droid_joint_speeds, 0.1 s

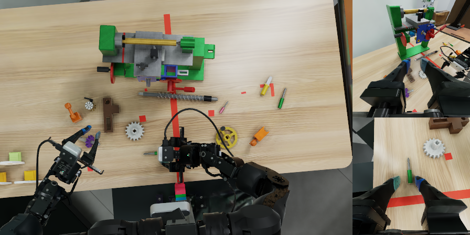R joints 19 22 -70 66 10 27 -6, 185 45 15, 7 70 -71, 99 -11 -1, 34. L joints 19 -86 37 99 -56 -10 -40, 262 216 223, 77 -58 -27, -60 -80 0, 24. Camera 175 0 1470, 8 -1 -100, -9 -100 0

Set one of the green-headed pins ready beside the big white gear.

[0.01, 0.02, 0.00, 0.01, 0.02, 0.03, 0.02, 1.00, 0.00, 0.00, 0.00, 0.00, 0.00, 0.00, 0.00, 0.75]
